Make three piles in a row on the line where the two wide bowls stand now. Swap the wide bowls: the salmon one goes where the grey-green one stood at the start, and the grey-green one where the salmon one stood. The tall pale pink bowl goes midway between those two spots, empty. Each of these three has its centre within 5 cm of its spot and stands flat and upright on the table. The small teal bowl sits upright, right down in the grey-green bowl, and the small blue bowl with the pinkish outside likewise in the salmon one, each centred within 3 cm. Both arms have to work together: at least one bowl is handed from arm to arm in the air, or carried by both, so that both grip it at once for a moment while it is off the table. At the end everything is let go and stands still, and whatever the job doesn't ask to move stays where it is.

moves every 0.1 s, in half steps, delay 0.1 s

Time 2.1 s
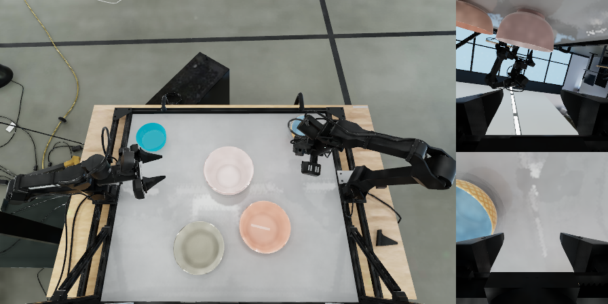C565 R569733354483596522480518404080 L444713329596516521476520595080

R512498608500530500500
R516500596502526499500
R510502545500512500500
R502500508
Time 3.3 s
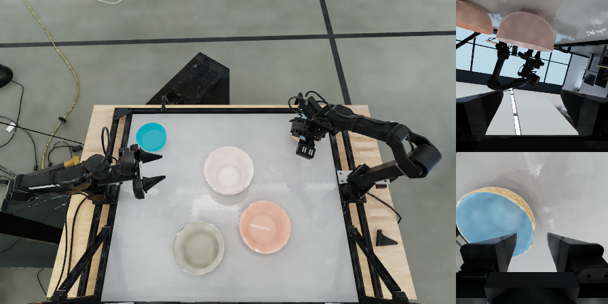C565 R572738371486596525465519408043 L444713329596516521476520595080

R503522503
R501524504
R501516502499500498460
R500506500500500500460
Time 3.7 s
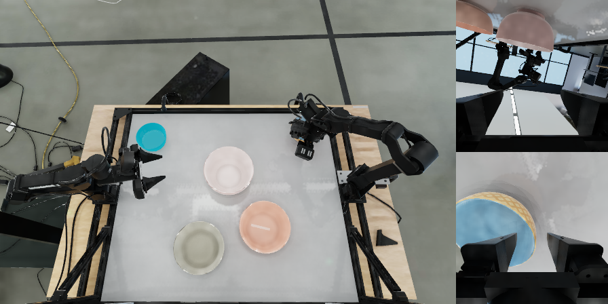C565 R572742371486596525465519408036 L444713329596516521476520595080

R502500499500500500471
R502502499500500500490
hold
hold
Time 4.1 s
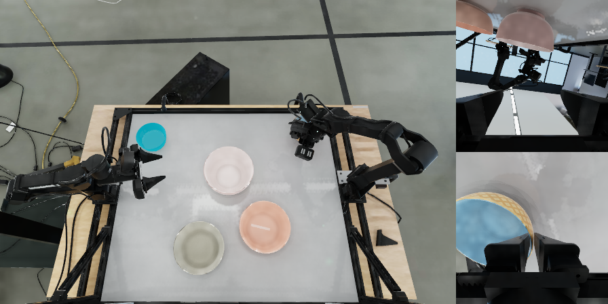C565 R572742371486596525465519408005 L444713329596516521476520595080

hold
R501476496
R497450490500496500496
R485428461500482500496
R475424430500470500496
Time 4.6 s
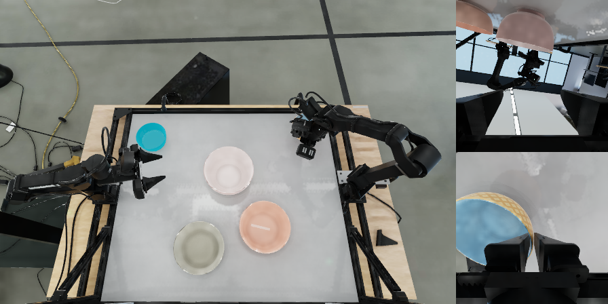C565 R572736369486596524468518407005 L444713329596516521476520595080

R470426413500464500496
R468432409500462500496
R468432409500462500496
R468432409501462502496
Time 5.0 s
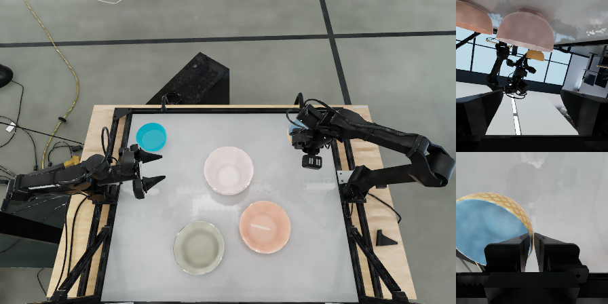C565 R565722353480596519492518402005 L444713329596516521476520595080

R468432409501462502496
R468432409500462500496
R470436415500464500496
R474440420500466500496
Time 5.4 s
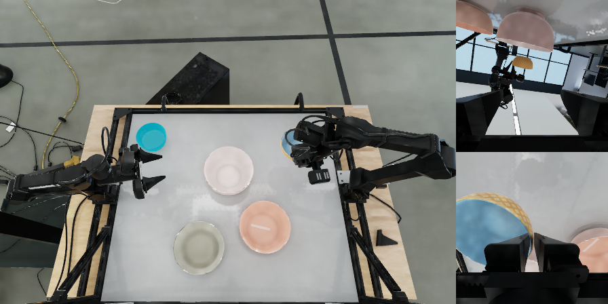C565 R558708334476596513519518403005 L444713329596516521476520595080

R485466452501480502496
R494488483
hold
hold
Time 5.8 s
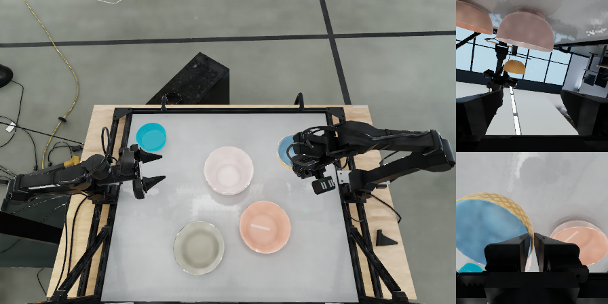C565 R555703326474596511530518406005 L444713329596516521476520595080

hold
R491502492500492500496
R472516467501470497496
R450532430501440497496
R438548394499416498496
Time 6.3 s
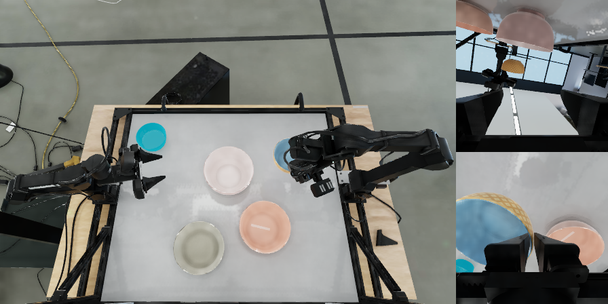C565 R552705322474596508542519411005 L444713329596516521476520595080

R442558367498404501496
R457562356500402500496
R476558363501408502496
R492550385499424503496
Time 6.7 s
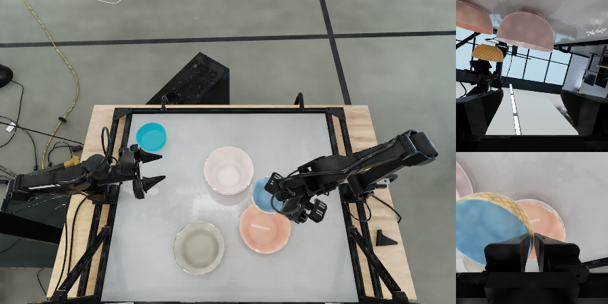C565 R540717292476596488591518462005 L444713329596516521476520595080

R499534427499452503496
R501514470498480501496
R500502494
R500500500
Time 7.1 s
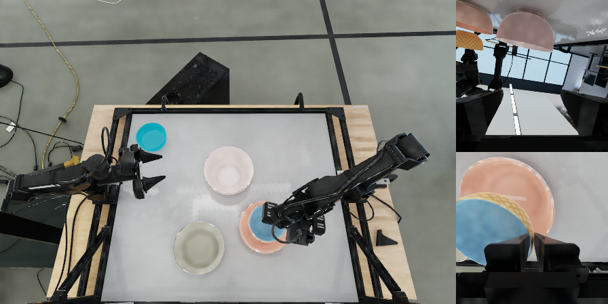C565 R540722283478596482597519482005 L444713329596516521476520595080

hold
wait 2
L499500498
L502500493497504505500
L504502486493506511500
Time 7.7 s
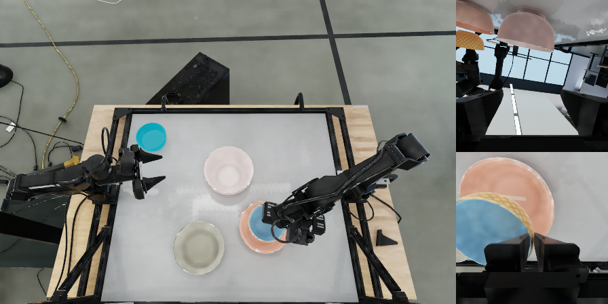C565 R540722283478596481597518482005 L444713329596517521476520595080

L505500482488508516500
L504502473484512522500
L507502470481512527500
L509504463478514530500
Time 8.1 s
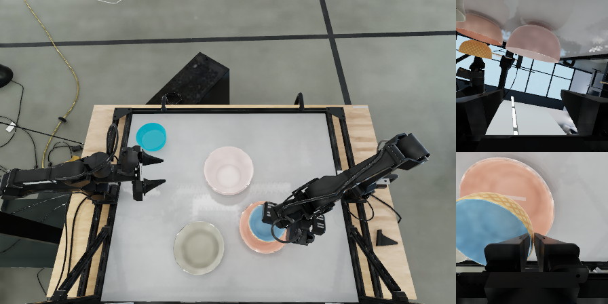C565 R540722283478596481597518482005 L445713325595530512480526595080

L512504460477514533500
L513506456474514538500
L514508451474512542500
L514510451474510544500
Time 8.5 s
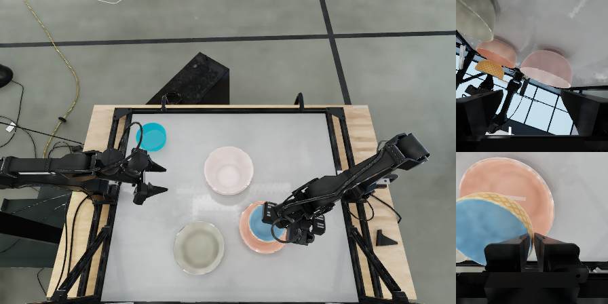C565 R540722283478596481597518482005 L447714315583556494481538591080

L517510448474510544500
L519512448473508547500
L518518446474506550500
L517518448476502550500
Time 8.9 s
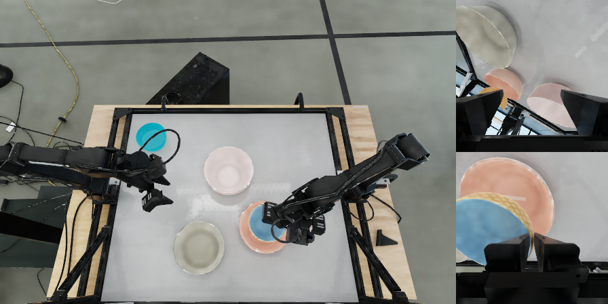C565 R540722283478596481597518482005 L450717304558578478471546584080

L517520448480502549500
L516522451481500546500
L514524453483498545500
L511524456486498542500
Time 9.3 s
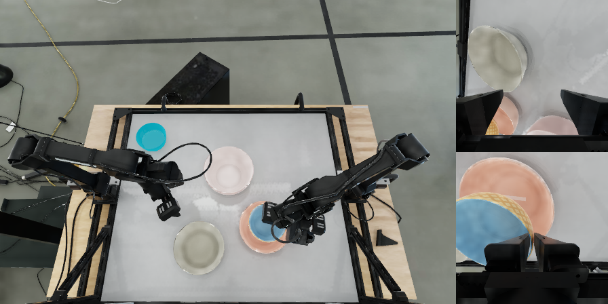C565 R540722283478596481597518482005 L453721296534588467458545579080

L510522461489496537500
L508522466493498530500
L506518473493496525500
L505514482495498518500
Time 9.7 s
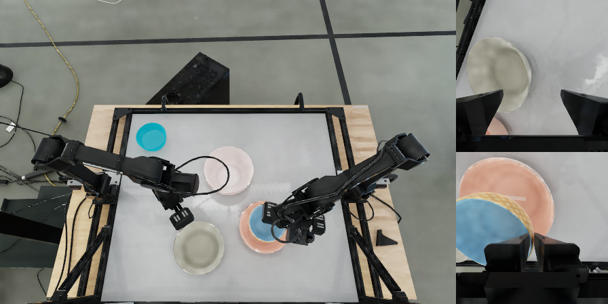C565 R540722283478596481597518482005 L455725288512591461446539575080

L503506489497498511500
L501502496
hold
hold
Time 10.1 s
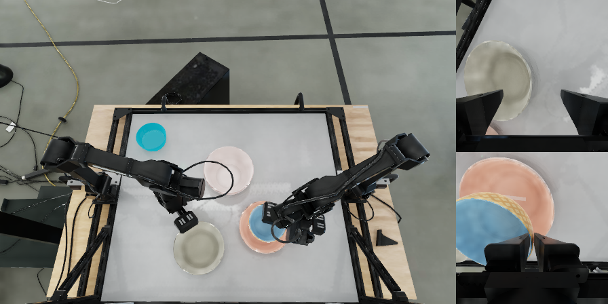C565 R540722283478596481597518482005 L455726286506591460442536573080

hold
hold
R498512501 L501508497500502500482
R498524501 L504516494500502500482
R500532500 L504520492500500500489
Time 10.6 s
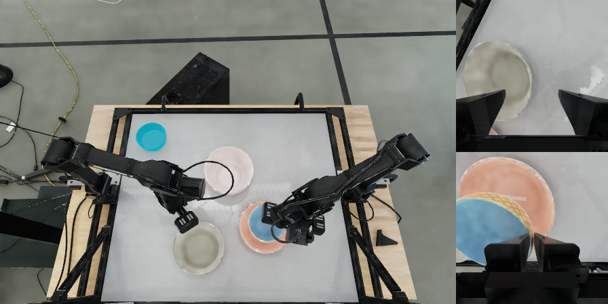C565 R540723283478596481596519482005 L456727286506591460442536573069

R500532500 L504520494
R500530500 L504520494
R500520500 L503512497
R501520502 L503512497500500500481
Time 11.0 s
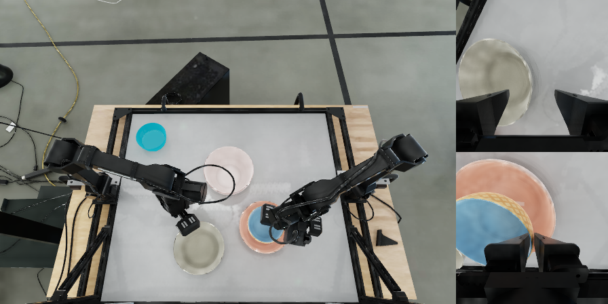C565 R540729283478596481596519482005 L457731285506591460442536573063

R501526502 L505516496500500500481
R503532501 L503522495500500500489
R502532499 L504520494
R502530499 L504520494
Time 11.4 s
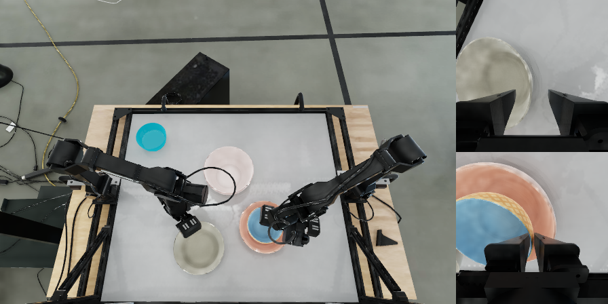C565 R540734283478596481596519481005 L457734284506591460443536573044

R502520499 L501512497
R502514499 L503516497
R502512499 L504524494
R503514501 L506530492
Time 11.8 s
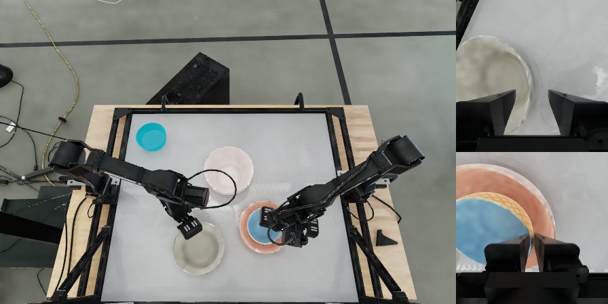C565 R540737283478596481597519482005 L458737283506591460443536573044

R501510502 L504524494
R501508502 L507520496
R500508500 L504522494
R502506499502500499514 L503514497500500500460
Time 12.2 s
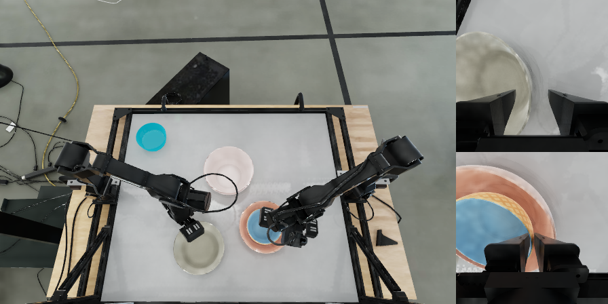C565 R540739283478596481596519482005 L459742282506591460443536573044

R503504501502500499509 L502504499500500500460
R502502499500500500505 L500500500500500500470
L500500500500500500490
hold
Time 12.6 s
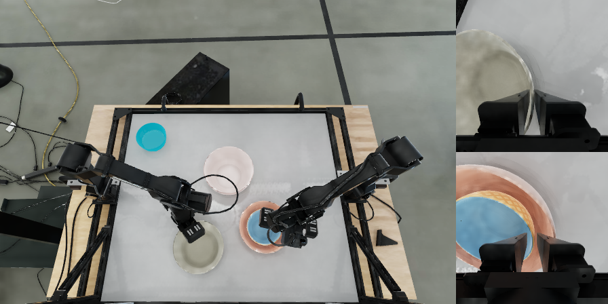C565 R540740283478596482597519482013 L459743281506591460442536573005

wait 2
R504476501 L500482500
R508450499 L501464502
R506420513507500502530 L518438509500490500496
R507404527514498504530 L527424519500482500496
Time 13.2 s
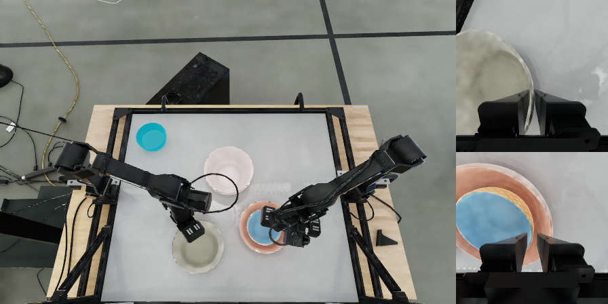C565 R541733283478596482597519482017 L460739282506591460442536573005

R496404552524496509519 L538424526499476498496
R489414571531494511500 L540432527499476498496
R484418579535496512500 L543438528500474500496
R484418581535496512500 L541438529500474500496
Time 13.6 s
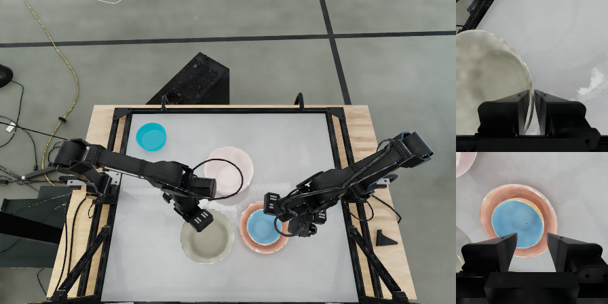C565 R540715293473596498596526489041 L467725286513591461431536563005

R485422576533496512500 L538442527500476500496
R487426571531494511500 L536444526500478500496
R492456540519496506500 L521468514500486500496
R498486513507500502500 L508488504
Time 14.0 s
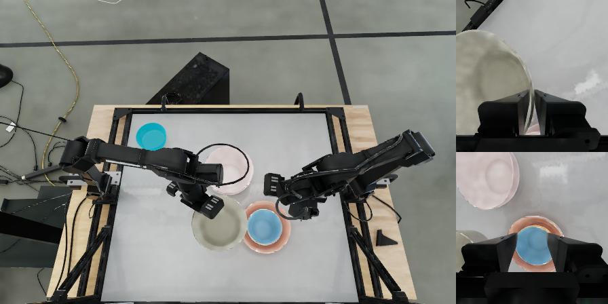C565 R537700307466592517594535499041 L475714291518591464422536551005

hold
hold
hold
hold
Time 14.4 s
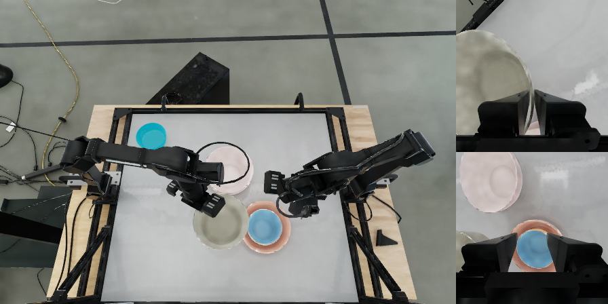C565 R537699308466592519594535499041 L475713292519592464421536550005

L510500505500494500496
L535498522502476499496
L564498540503456501496
L583496555500440500496
L585498561497438499496
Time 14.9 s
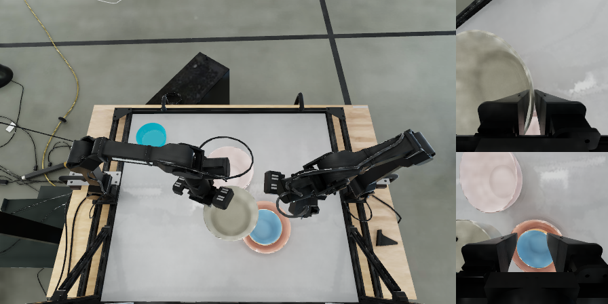C565 R537699308466592519594535499041 L484713297525592470412535533005

L570498555497444499496
L547498540499462498496
L520498517499484498496
L504498501
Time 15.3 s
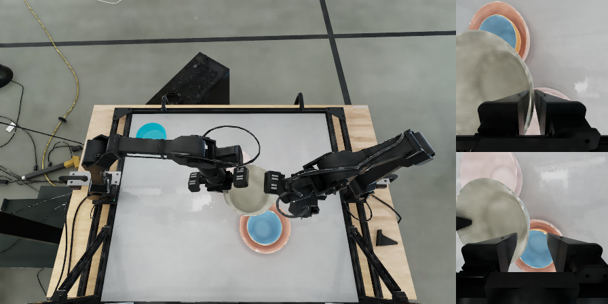C565 R537699308466592519594535499041 L497714306534592479407535503005

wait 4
R496502501
R488506502503498501500
R488506502
R492504502
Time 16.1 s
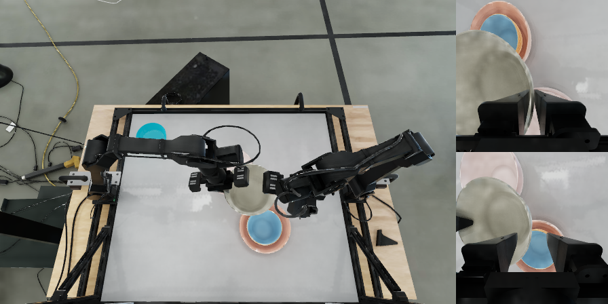C565 R536700308465592519593536500041 L497714306534592479407536502005

hold
hold
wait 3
R496510501
R495518504
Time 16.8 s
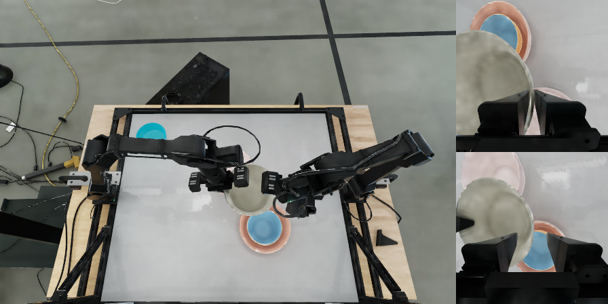C565 R535701308465592519593536500041 L497714306534592479407536502005

R493520504
R495516504
R495514504
R494514502
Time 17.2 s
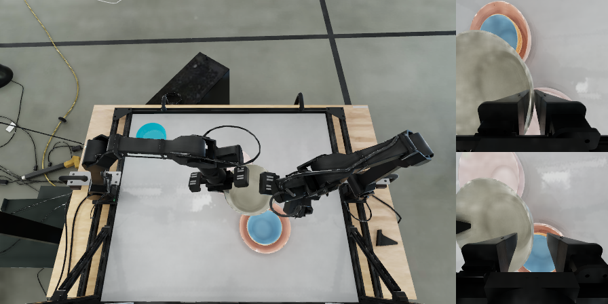C565 R534705309465592519593536500041 L497714306534592479407536502005

R494514502
R496512499
R496510499
R496508501
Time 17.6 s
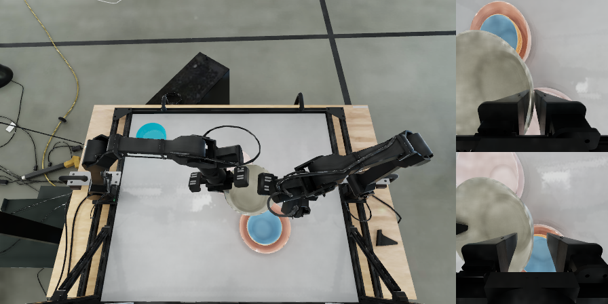C565 R533707309465592519593536500041 L497714306534592479407536502005

R496508501
R496508501
R496508499
R497508499
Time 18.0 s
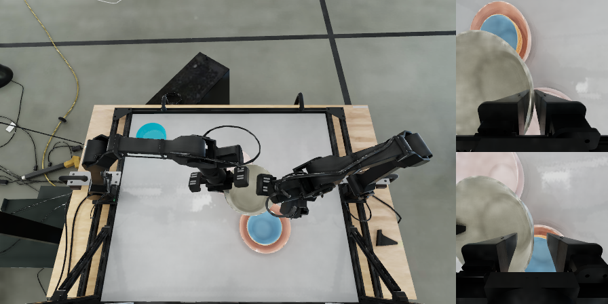C565 R533709309465592519593536500041 L497714306534592479407536502005

R498508501
R496508501
R496510501
R496508499
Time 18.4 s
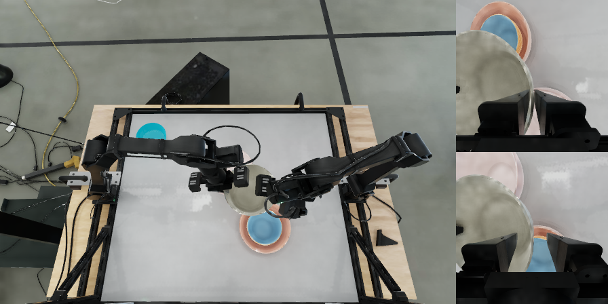C565 R532711309465592519593536500041 L497713306535592479407536502005

R497508499
R497506499
R498504501502500499460
R500500500503500501460
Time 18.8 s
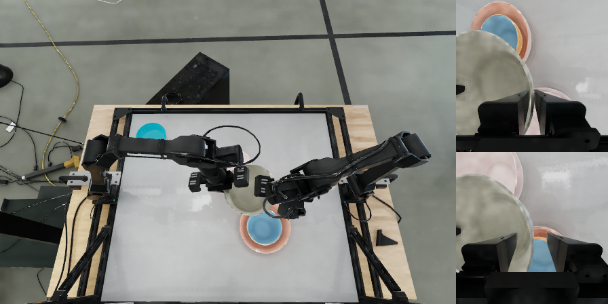C565 R532712309465592519593536500035 L497713306535592479407536502005

R500498500501500502471
R500498500500500500491
hold
hold
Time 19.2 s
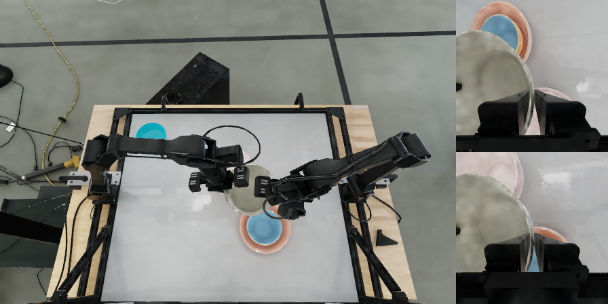C565 R532712309465592520593536501005 L497713306535591479407536502005

hold
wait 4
L500502500500500500522
L500502500501500502522
L500500500501500502517
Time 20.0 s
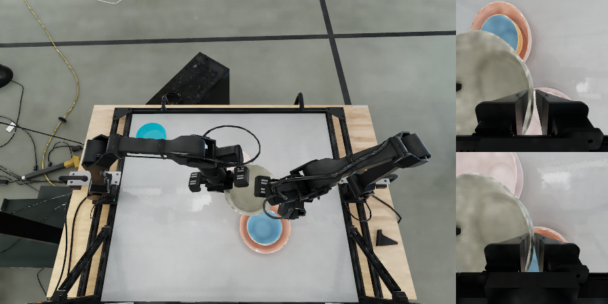C565 R532712309465592520593535501005 L497713306535592479407536502016

hold
hold
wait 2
L492480502
L484456501
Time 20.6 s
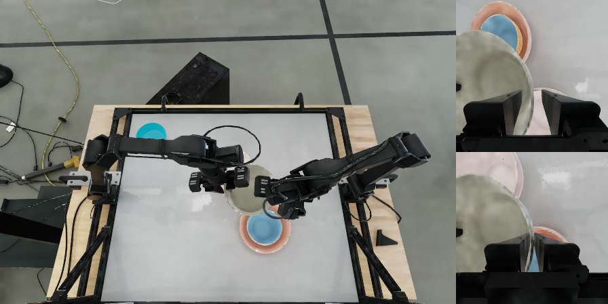C565 R532712309465592520593536501005 L497713306534592479407535502026

L489434491504504499495
L498422486508506498495
L501450489506504500500
L499484498
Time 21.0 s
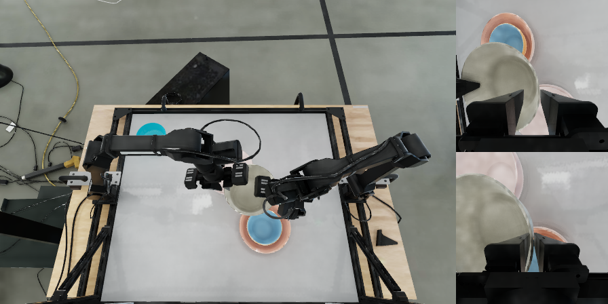C565 R532712309465592520593536501005 L496700305534592481407536506022

hold
hold
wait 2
R512498505500506500496
R544490519498518501496
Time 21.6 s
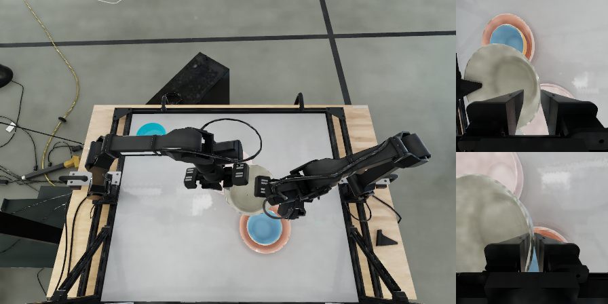C565 R532712309465592520593536500005 L496700304534592481407535506022

R583486536499532498496
R603486546499540498496
R598490544500538500496
R568494528500526500496
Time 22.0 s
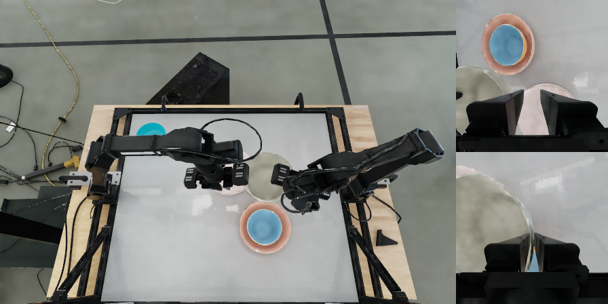C565 R548709316471592527591535480005 L496700305534592481407535506022

R530498514502512499496
R508500504
hold
hold
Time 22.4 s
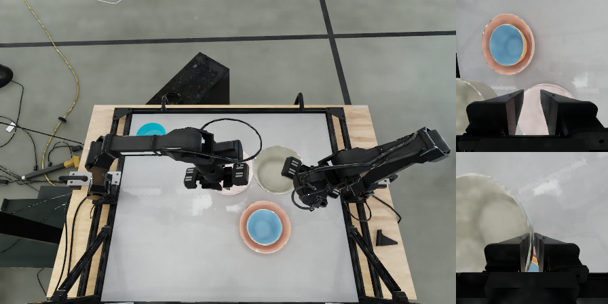C565 R554708319473592530589535473005 L496700305534592481407535506022

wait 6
L508514499508504499500
L531554492525514498500
L555600482547526497500
L565630475563534499500
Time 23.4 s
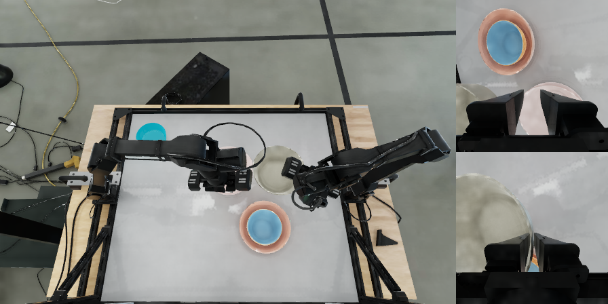C565 R554708319473592530589535473005 L499707303533594490408535516022

L557632469565536500500
L543610471557532500500
L525570479537522498500
L510530492516510499500
